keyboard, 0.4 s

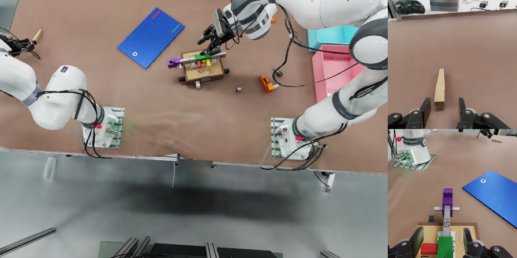R 37 833 590, -77 62 -15, -19 0 98, 57. L -951 995 743, 22 56 80, 96 0 -27, 40. Camera 1035, 0 98 22, 100 0 0

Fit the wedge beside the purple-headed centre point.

R> x1 L> d2 f6 w8
